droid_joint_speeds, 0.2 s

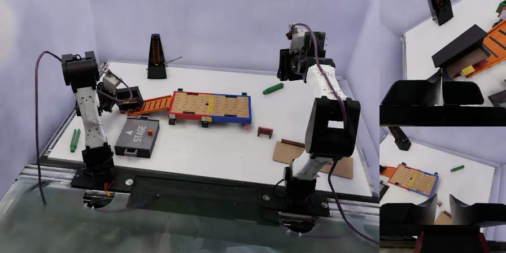R joints 1 63 59 -22 -19 -9, 346 -254 260, 85 32 -42, 36 -93 0, 33. L joints 26 101 28 53 41 29, 391 386 54, 92 -28 -27, -35 -90 -26, 0. Camera -714 -79 863, 77 11 -63, 14 -99 0

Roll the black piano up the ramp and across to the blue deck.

[0.00, 0.00, 0.00, 0.00, 0.00, 0.00, 0.63, -0.18, -0.12, -0.10, 0.05, -0.16, -0.14, 1.00]
